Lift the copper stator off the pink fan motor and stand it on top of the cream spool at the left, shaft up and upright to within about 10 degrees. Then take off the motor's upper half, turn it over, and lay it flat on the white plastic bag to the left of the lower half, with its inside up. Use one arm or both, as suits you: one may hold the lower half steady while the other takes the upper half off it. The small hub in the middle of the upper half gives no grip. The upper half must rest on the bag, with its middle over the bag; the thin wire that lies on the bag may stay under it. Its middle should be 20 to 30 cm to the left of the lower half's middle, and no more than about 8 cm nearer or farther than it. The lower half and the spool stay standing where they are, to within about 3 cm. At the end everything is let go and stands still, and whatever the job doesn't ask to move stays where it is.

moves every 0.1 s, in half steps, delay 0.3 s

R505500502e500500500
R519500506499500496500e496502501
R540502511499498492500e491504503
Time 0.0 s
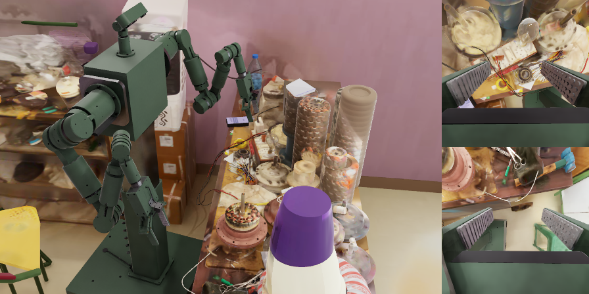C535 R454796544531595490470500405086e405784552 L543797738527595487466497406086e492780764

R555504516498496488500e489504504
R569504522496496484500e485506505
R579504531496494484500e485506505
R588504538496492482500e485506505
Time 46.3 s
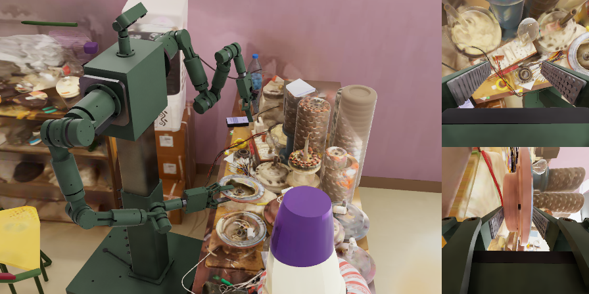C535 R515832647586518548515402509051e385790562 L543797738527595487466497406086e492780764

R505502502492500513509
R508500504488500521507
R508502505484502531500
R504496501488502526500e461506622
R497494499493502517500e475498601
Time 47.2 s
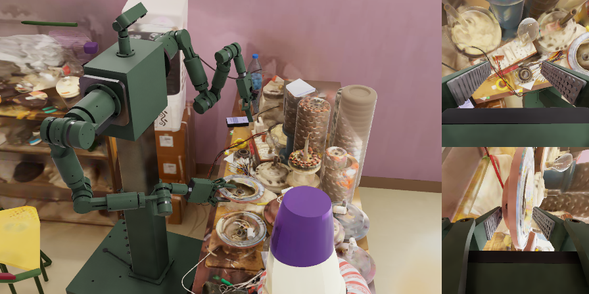C535 R515833647578545543539411522058e376791584 L543797738527595487466497406086e492780764

R474502488e469496507
R474502488e470496511
R476498487
R476496487501498497500
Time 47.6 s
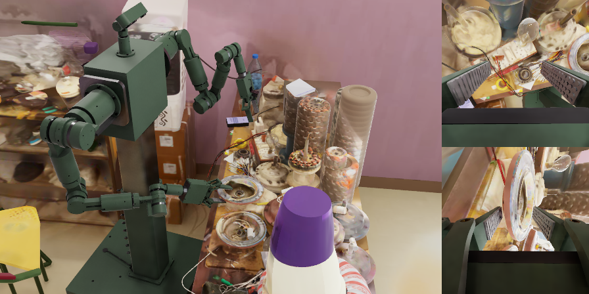C535 R510833644578545543539411523058e371791584 L543797738527595487466497406086e492780764

R477494489
R455474476504496492500e455492450
R433448462508492487500e439482401
R437460467507494489500
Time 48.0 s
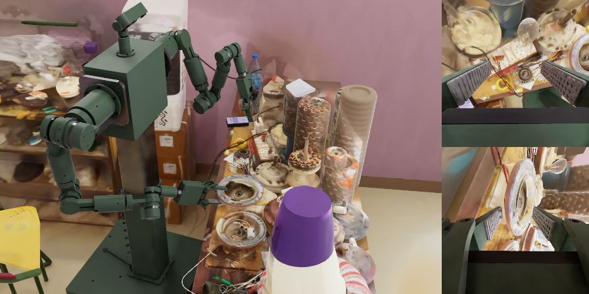C535 R506832642578544544538410522058e365790581 L543797738527595487466497406086e492780764

R451472475504494492500
R474488488
R494502496
hold
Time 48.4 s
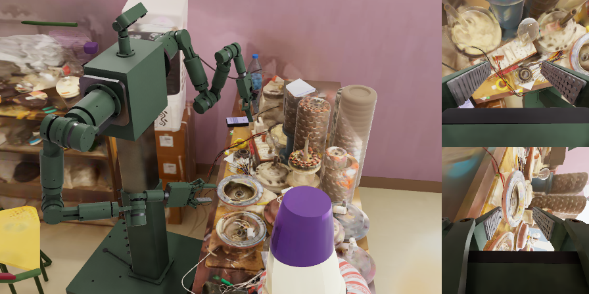C535 R495823636580535549530406518058e356787566 L543797738527595487466497406086e492780764

hold
hold
hold
hold
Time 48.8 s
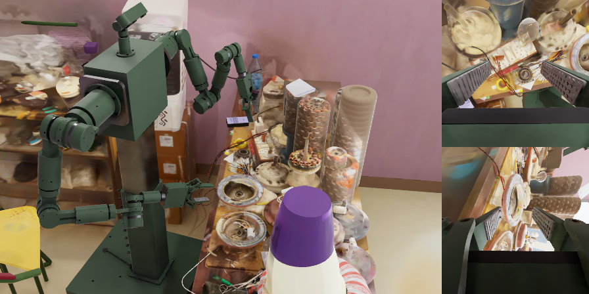C535 R493822635579534550529406518058e355786560 L543797738527595487466497406086e492780764

hold
hold
hold
hold
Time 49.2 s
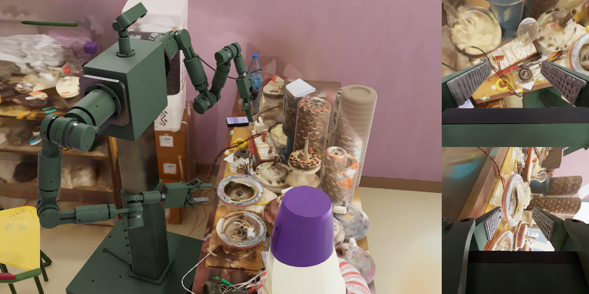C535 R493822635579534550529406518058e355786560 L543797738527595487466497406086e492780764

hold
hold
hold
hold
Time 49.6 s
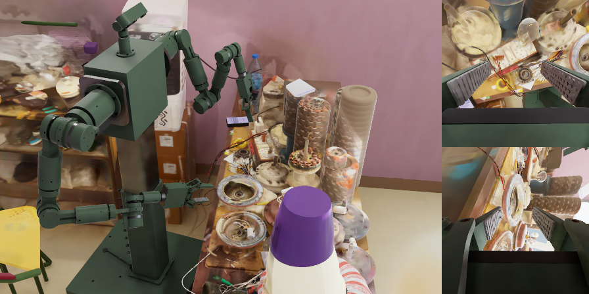C535 R493822635579534550529406518058e355786560 L543797738527595487466497406086e492780764

done
